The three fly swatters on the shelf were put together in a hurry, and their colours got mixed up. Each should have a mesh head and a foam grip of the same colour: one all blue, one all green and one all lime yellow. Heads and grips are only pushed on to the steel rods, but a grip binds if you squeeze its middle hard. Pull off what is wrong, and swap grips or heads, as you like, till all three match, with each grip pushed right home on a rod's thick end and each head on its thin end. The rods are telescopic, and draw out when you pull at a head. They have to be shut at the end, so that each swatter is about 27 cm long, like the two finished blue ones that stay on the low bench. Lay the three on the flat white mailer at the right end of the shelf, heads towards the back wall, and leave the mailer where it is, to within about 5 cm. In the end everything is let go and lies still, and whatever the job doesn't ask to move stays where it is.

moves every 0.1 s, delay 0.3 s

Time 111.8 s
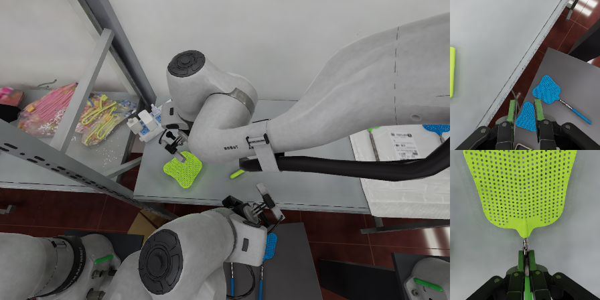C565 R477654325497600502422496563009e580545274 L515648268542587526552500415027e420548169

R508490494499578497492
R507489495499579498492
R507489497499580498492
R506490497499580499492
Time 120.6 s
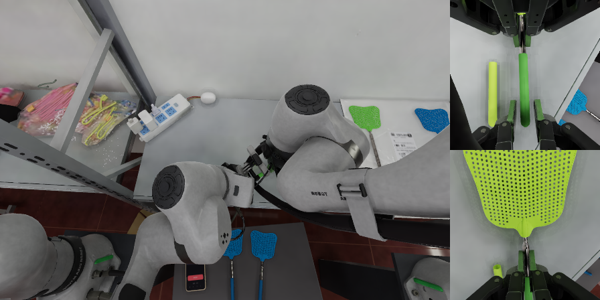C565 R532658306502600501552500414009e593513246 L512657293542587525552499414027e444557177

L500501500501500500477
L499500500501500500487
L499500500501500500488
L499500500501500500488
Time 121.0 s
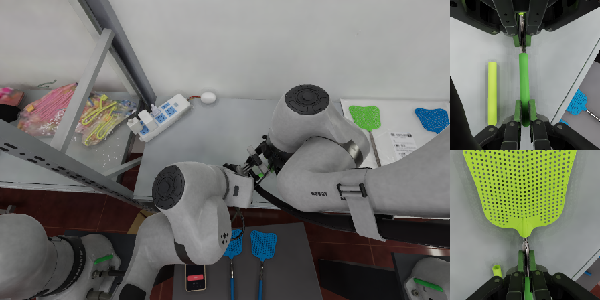C565 R532658306502600501552500414009e593513246 L512657293543587525552499414013e444557177

L499500500501500500488
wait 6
R501499501
R504499503 L499501500
R510498507
R516497510 L499502500
R523497514 L499502499
R529497517 L498503499
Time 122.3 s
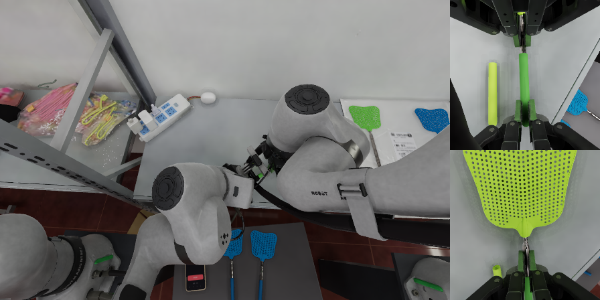C565 R532658306502600501552500414009e593513246 L512657294543587526551500414012e443557177

R534498521 L497504498
R538499524 L495505497
R541500526 L492506497498499502490
R543502528 L491507495497499502490
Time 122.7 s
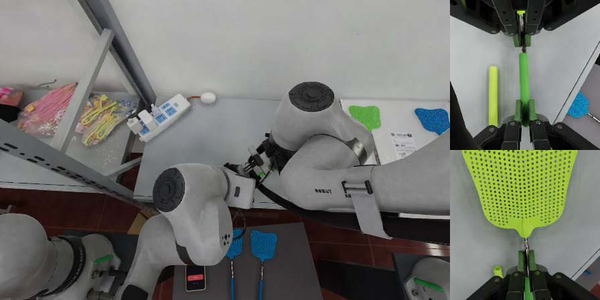C565 R534657307501600501551500414009e594512246 L513656294544586527551501414012e444558177

R545504529 L489508494497499502490
R547505530 L487509493496499503490
R548506531 L486509493496500503490
R547507530 L485509493496500503490
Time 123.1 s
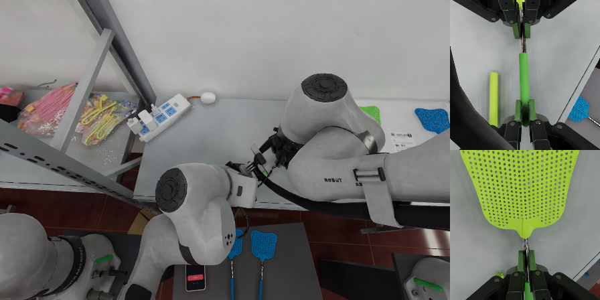C565 R539655310500600500552500414009e597511247 L515655295545585528552501414012e444559177

R543507528 L484509492496500503490
R540507526 L484509492496500504490
R536507524 L484509492496500504490
R535507524 L483509492496500504490
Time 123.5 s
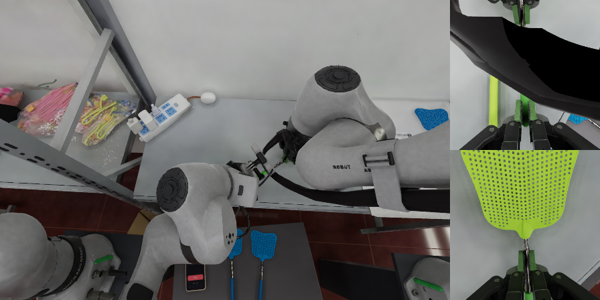C565 R544655313500600500552499414009e599510248 L516655296545584528552501414012e445559177

R530506521 L485507492496500503490
R519505515502498499492 L489504493497500502490
R513504511502497500492 L492501493497500502490
R511504509502497500492 L494500494497500501490
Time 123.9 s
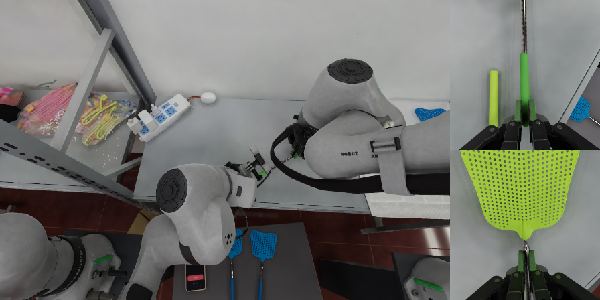C565 R553656318502600499550498413008e600510250 L514657295544585528552501415012e445559177

R509504508502497500492 L496499494497500501490
R508504508502497500492 L496499495497500501490
R507504507502497500492 L496499495497500501490
R506504507502497500492 L496499495497500501490
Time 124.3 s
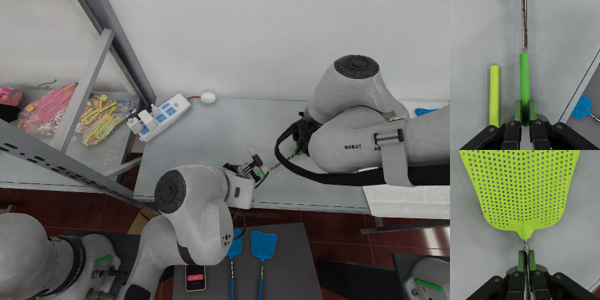C565 R555656320502600499550498413008e601510251 L513658295543586528552502415012e444559177

R506504507502497500492 L496499495497500501490
R506504507502497500492 L496499495497500501490
R506504507502497500492 L496499494497500501490
R506504506502497500492 L497499494497500501490
R506504506502497500492 L498498495
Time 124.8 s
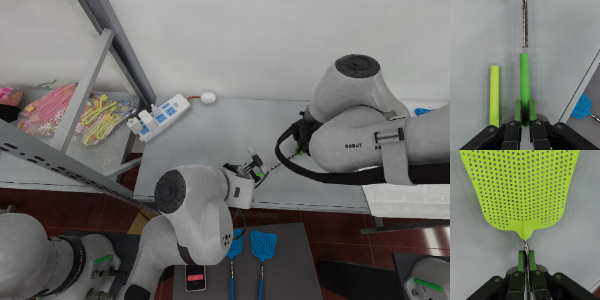C565 R556656320502600499550498413008e601510251 L513658295543586528552502415012e444559177

R505503506502498500492 L500497496
R503503505502498500492 L500497497
R502503505502498500492 L501497498
R502503505502498500492 L501497498
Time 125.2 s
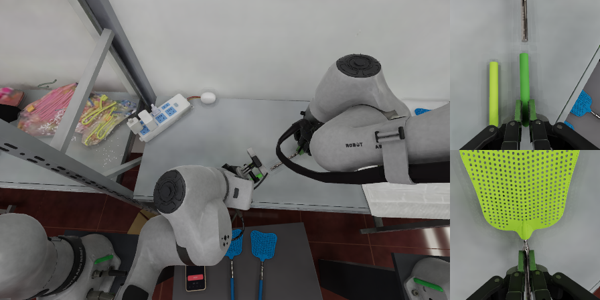C565 R557656320502600499550498414008e601510251 L512658294542586527551502414012e444559177

R502503505502498500492 L501497498
R502503505502498500492 L501497498
R502503505502498500492 L501497498
R502503504 L500497498
R502503502 L500497499
R500503501
R499502500
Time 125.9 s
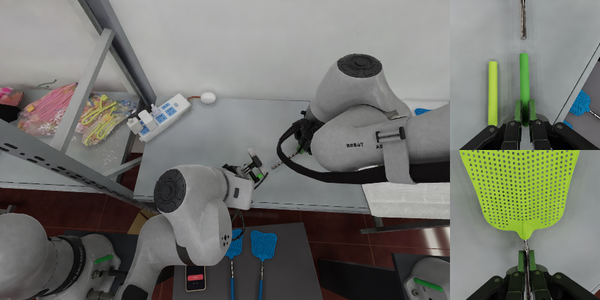C565 R557656321502600500551499414008e602510251 L512658294542587527552501414012e444558177

R499502500
R499502500
R499502500
R499502500
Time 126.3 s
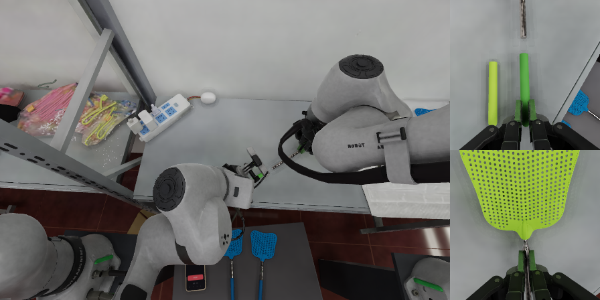C565 R558656322502600501552499415008e602510251 L512658294542587526552500415012e444557177

R499502500
R497503503 L500503500
R495504505 L500505500
R489506512 L500509500
R483508518 L500513500
R478510524 L500514501
R475512526 L501513502
R477514523499500499492 L502510504
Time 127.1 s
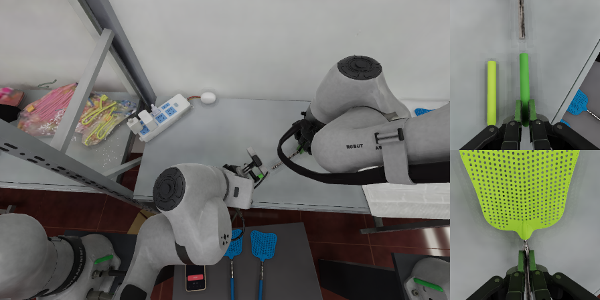C565 R557657322502600501552500415008e601511252 L512658293542587525552500414012e444557177

R479514518 L503507505
R484512511 L503506506501499498515
R488510506 L503506506501499498515
R491506503 L503501506501499498515
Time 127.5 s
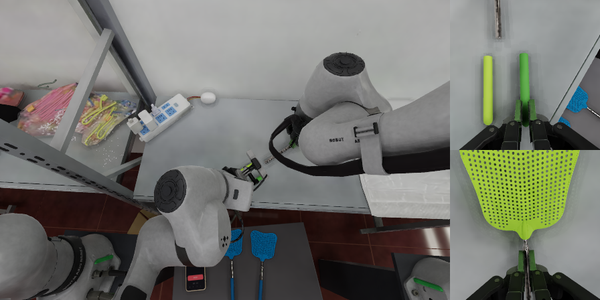C565 R552659329502600503553502415008e597514255 L511660292541588525551500414012e444558177

R494503501 L503495506501500498506
R495503500497501500492 L499485510
R496502499497501500492 L496476513
R496502499497501499492 L487480520
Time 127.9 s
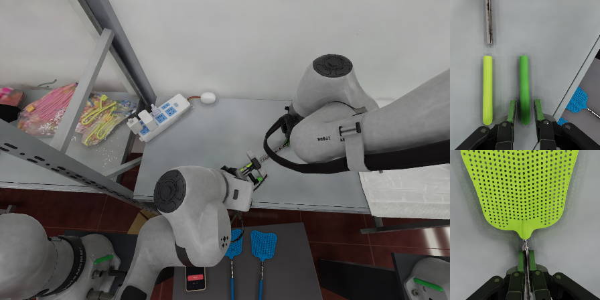C565 R550662331502600504553502415008e594517257 L511660292542588525552500414027e444557177

R496502499497501499492 L481487523
R496502499497501499492 L482495519
R496502499497501499492 L485505518501501501500
R496502499497501499492 L490511516
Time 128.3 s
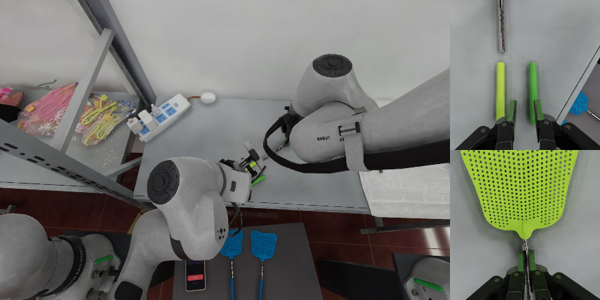C565 R549662331502600504553502415008e594517257 L510654296543587526553499415027e444556178

R496502499 L493515514
R497502500 L496514512
R498501500 L499515509
L502514508
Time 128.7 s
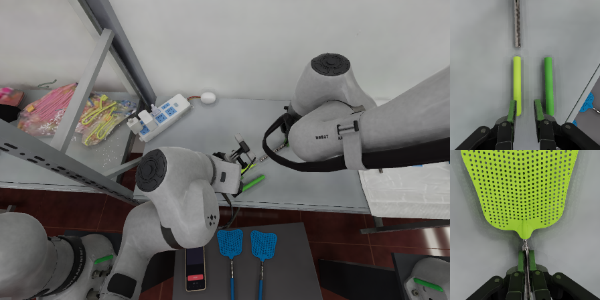C565 R549662331503600502553501415008e594517257 L504654300542587526554499416027e445556179

L504515506502502498500
L505516507502502499500
L505516508503502499500
L505513509503502499500
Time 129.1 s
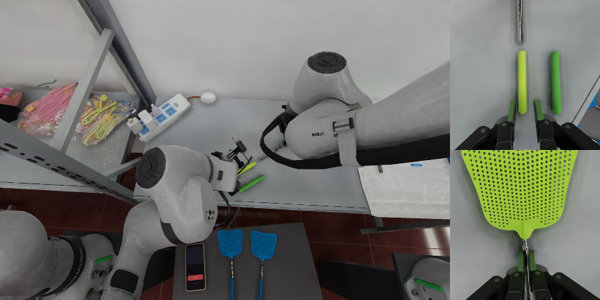C565 R548662331503600501552499415008e593518258 L503656301541588525554499416027e447556180

L506512510503502499500
L506511510503501499500
L507510510503501499500
L507508510504501499500
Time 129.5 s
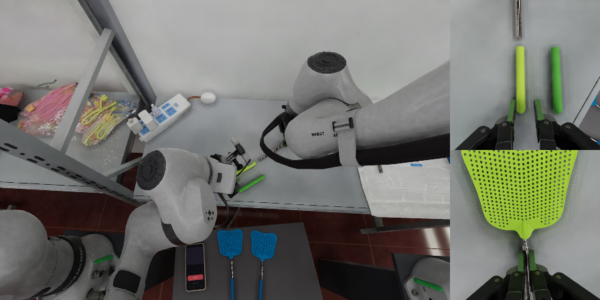C565 R548662331503600501552499415008e593518258 L502659300541588524553498415027e448557181

L507507510504502499500
L506507511504502499500
L506507511504502499500
L506507510504501499500
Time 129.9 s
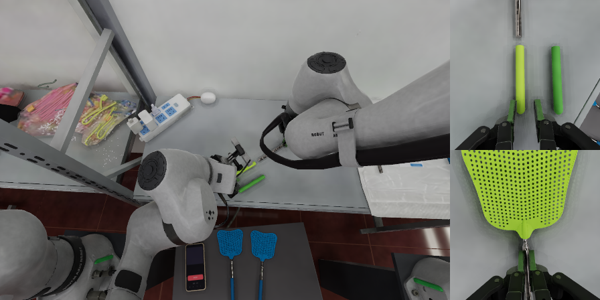C565 R548662331503600501552499415008e593518258 L502660300541588524553498415027e448557181

L505507510503501499500
L505506510503501499500
L506506510503501499500
L506506510503501499500
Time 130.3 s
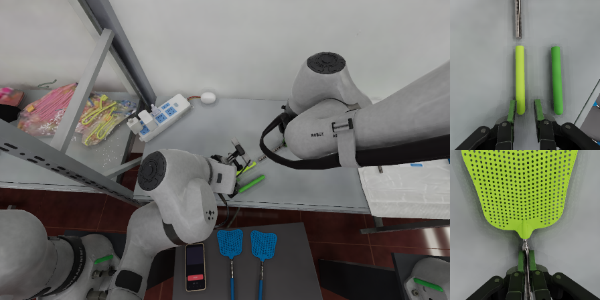C565 R548662331503600501552499415008e593518258 L502660300542588524553498415027e448558181

L506506510503501499500
L506506510503501499500
L506506510503501499500
L505506509503501500500
L503505507503501500500
L502502504
L501501502
hold
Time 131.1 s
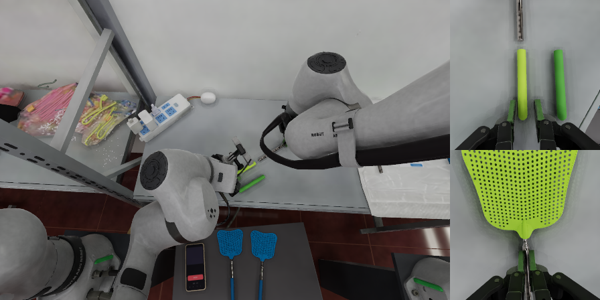C565 R548662331503600501552499415008e593518258 L503662302543587525553498415027e450559181

hold
hold
hold
hold
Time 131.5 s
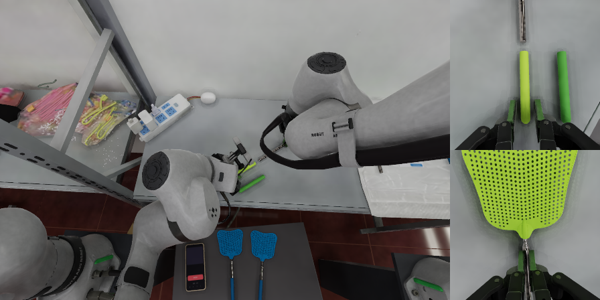C565 R548662331503600501552499415008e593518258 L504662303542587526553500415027e450561181

R499500499 L500499499500500500473
R498499498 L500499499500500500473
R495499497 L500499499500500500477
R493499496 L500499499500500500487
R492498497 L500500499500500500488
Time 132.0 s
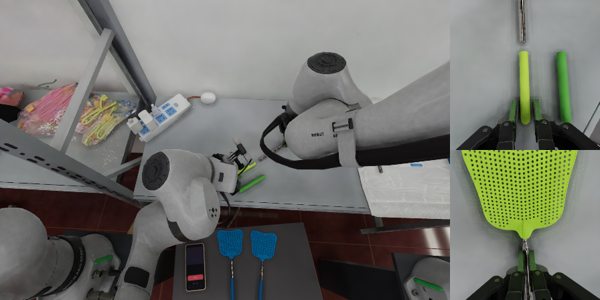C565 R548662331503600501552499415008e592518258 L504662303543587526552500415018e450561181

R492498498 L500500499500500500488
R494498500 L500500499500500500488
R495498501
R496498502
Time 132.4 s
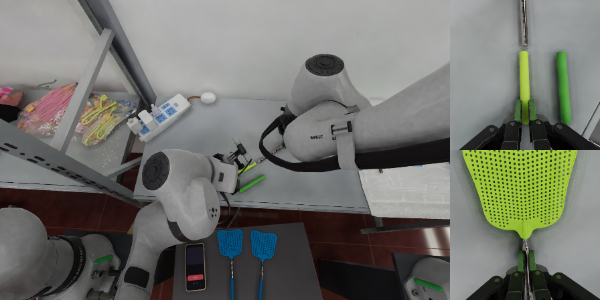C565 R548662330503600501553499415008e592518257 L504662303543587526552500415012e450561181

R496498502
R496498502
R496498502
R496498502
R497498502
R498498501
